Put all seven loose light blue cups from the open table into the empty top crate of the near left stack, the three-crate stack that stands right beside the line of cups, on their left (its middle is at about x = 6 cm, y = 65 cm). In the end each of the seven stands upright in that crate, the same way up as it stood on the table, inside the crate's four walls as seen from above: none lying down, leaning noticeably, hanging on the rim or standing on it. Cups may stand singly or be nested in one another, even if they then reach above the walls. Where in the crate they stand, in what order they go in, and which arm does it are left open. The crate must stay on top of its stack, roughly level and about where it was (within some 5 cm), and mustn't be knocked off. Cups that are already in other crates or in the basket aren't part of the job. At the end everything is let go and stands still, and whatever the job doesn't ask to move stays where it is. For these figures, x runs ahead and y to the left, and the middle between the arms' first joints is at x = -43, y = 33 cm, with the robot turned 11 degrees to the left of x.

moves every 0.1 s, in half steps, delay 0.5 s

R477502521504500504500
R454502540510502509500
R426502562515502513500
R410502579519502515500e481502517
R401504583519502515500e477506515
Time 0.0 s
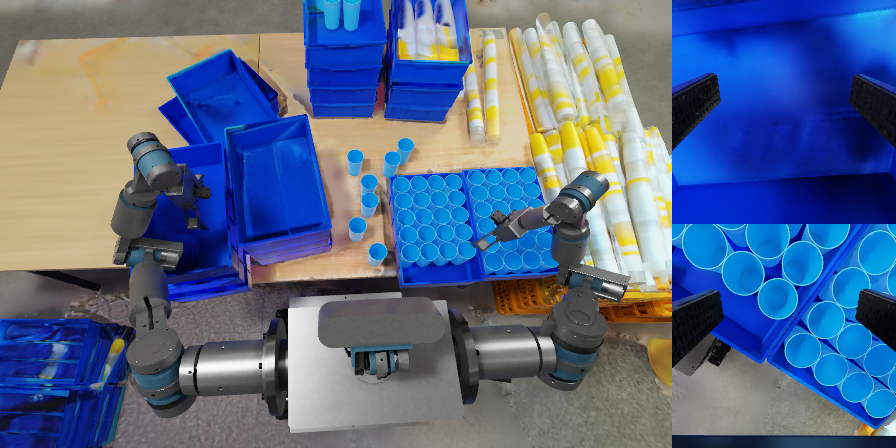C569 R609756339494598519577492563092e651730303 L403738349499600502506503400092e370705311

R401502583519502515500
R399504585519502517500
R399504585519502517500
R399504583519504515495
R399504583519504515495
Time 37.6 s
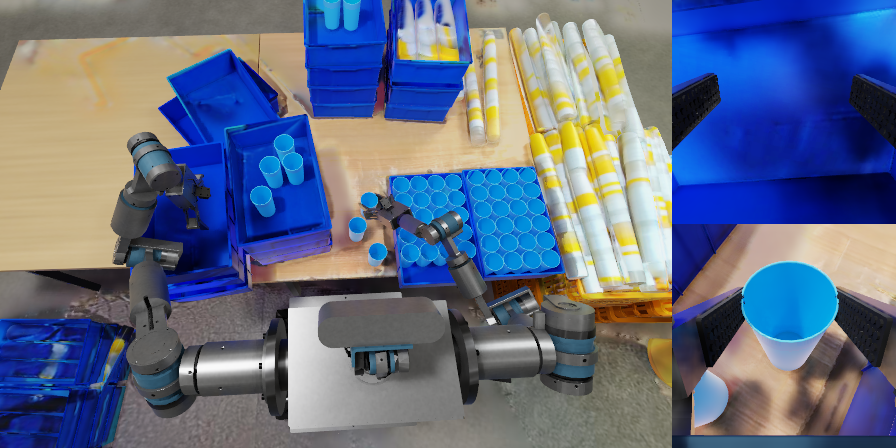C569 R525795387459568561583499556061e611759278 L403738349499600503506503400092e370705311

R498444500
R498484500
hold
hold
hold
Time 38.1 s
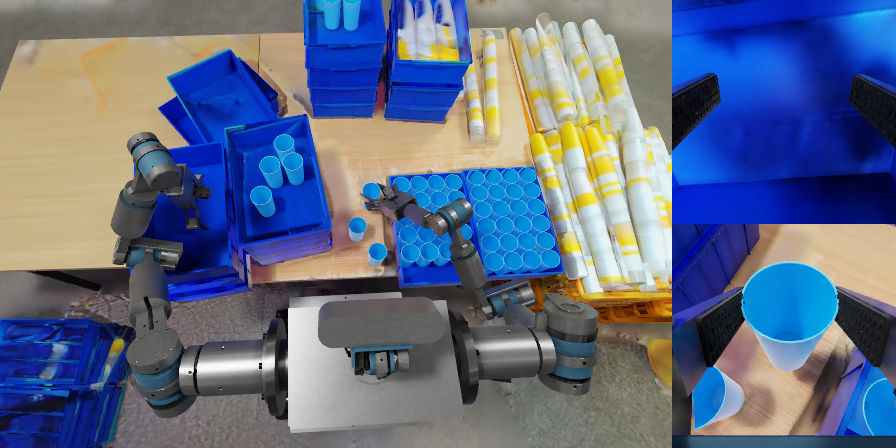C569 R525773387459568561583499556061e607756286 L403738349499600503506503400092e370705311

R498472500
R498444500
R488410495500494502490
R481390489500488502490
R467380484502482502490
R457380480504478502490
R451382475504474502490
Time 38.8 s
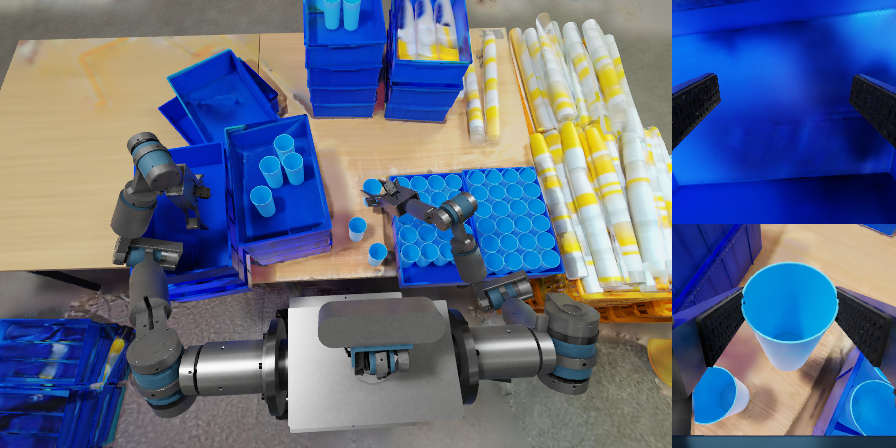C569 R525765387459568560583499556061e604753292 L403738349499600503506503400092e370705311

R447384473502474504490
R440390467502472504490
R432396462504470504490
R418414455504468506490
R407426451504466508490
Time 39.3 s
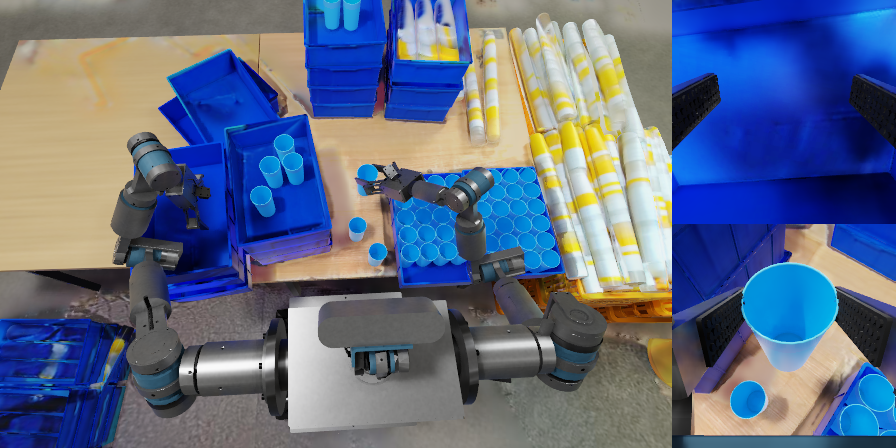C569 R517736383450567555573500568061e596741310 L403738349499600503506503400092e370705311

R397448444506466508490
R391470440504468508490
R389486440503468510490
R387498438503470510490
R389506438501472510490
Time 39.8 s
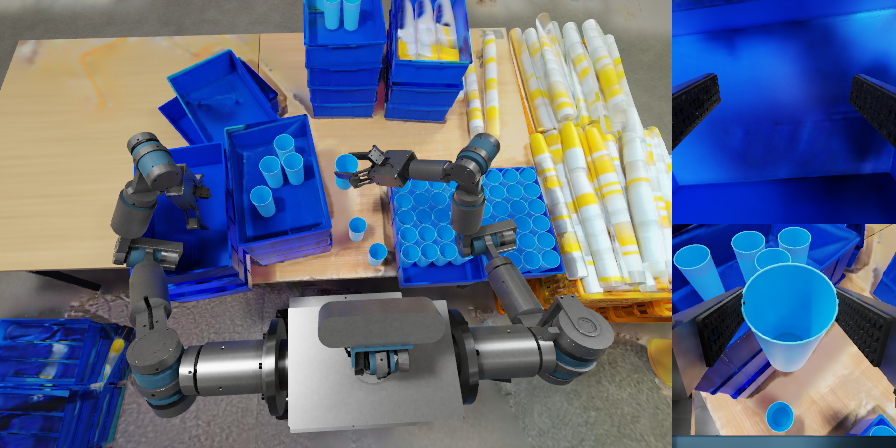C569 R498711373434563540552501585061e584725322 L403738349499600503506503400092e370705311

R389508438501472510490
R414534455500484502490
R436558468498494496490e491514485
R459586486499506488490e503520488
R476604497497516484490
